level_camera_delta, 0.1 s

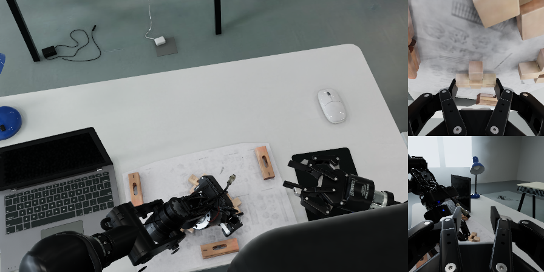R 185 751 282, -95 -1 31, 31 0 95, 45. L 71 942 270, 53 78 34, -55 1 84, 65. Camera 964, 0 90 44, 100 0 0

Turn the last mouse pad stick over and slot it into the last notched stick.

R500500500500500500501 L494506498504499493485
